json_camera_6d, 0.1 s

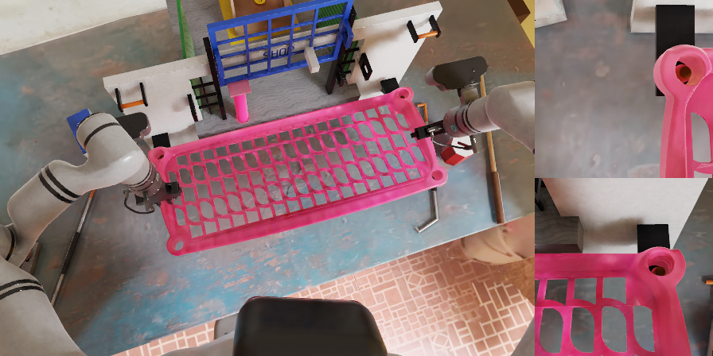R 343 -99 908, -8 3 100, 96 -25 8, 16. L -215 46 864, 0 29 96, 97 -25 8, 16. Camera 992, 0 -29 -96
{"right": {"position": [0.343, -0.099, 0.908], "rotation": [-0.250, -0.968, 0.007, 0.965, -0.249, 0.085], "gripper": 0.016}, "left": {"position": [-0.215, 0.046, 0.864], "rotation": [-0.262, -0.923, 0.280, 0.965, -0.251, 0.076], "gripper": 0.016}}

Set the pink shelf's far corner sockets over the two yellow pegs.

{"right": {"position": [0.345, -0.097, 0.915], "rotation": [-0.251, -0.968, 0.006, 0.965, -0.250, 0.079], "gripper": 0.000}, "left": {"position": [-0.214, 0.047, 0.871], "rotation": [-0.263, -0.923, 0.279, 0.965, -0.252, 0.076], "gripper": 0.000}}
